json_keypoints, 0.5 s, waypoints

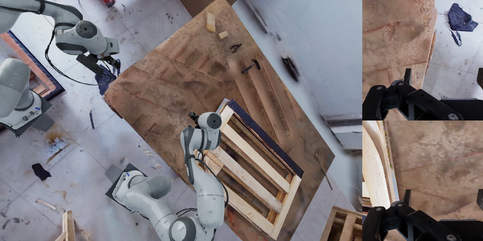R 480 -395 328, 27 -17 -95, -1 98 -18, 88. L 402 191 297, 24 -23 -94, -1 97 -24, 88. Camera -12 8 1405, 36 -26 -90, 55 -72 43
{"right": {"points": [447.9, -375.0, 441.5, 480.5, -447.9, 337.0, 479.3, -342.0, 318.2]}, "left": {"points": [372.3, 218.1, 410.3, 401.1, 242.9, 284.4, 402.4, 138.4, 310.1]}}

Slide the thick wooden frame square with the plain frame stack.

{"done": true}
